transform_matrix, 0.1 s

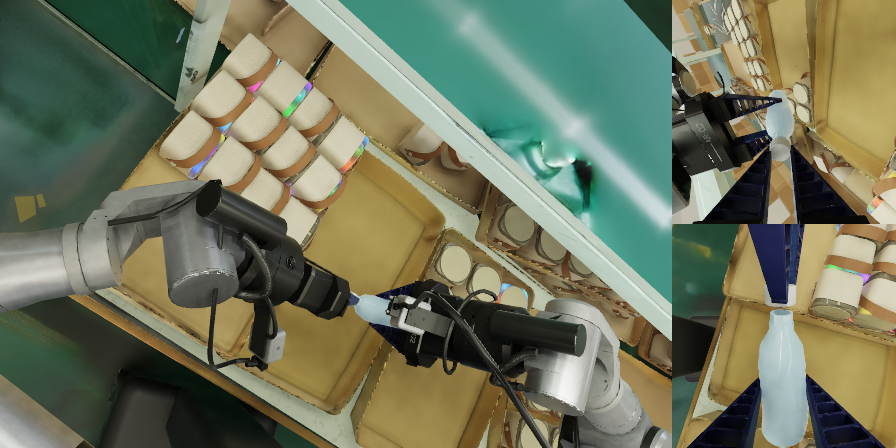R 293 -58 298, 1 47 -88, 100 2 2, 43. L 291 16 343, -1 -85 -53, 27 51 -82, 20. Camera 211 297 1003, 24 -32 -92, 27 -88 38
right matrix: -0.025 1.000 0.009 0.293 0.881 0.018 0.474 -0.058 0.473 0.020 -0.881 0.298; gripper: 0.043
left matrix: -0.964 0.267 -0.007 0.291 0.148 0.511 -0.847 0.016 -0.223 -0.817 -0.532 0.343; gripper: 0.020

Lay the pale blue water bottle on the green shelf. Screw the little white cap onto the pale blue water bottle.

right matrix: -0.023 1.000 0.009 0.293 0.880 0.016 0.474 -0.058 0.474 0.019 -0.880 0.298; gripper: 0.025
left matrix: -0.963 0.270 -0.009 0.291 0.151 0.510 -0.847 0.011 -0.224 -0.817 -0.531 0.342; gripper: 0.015
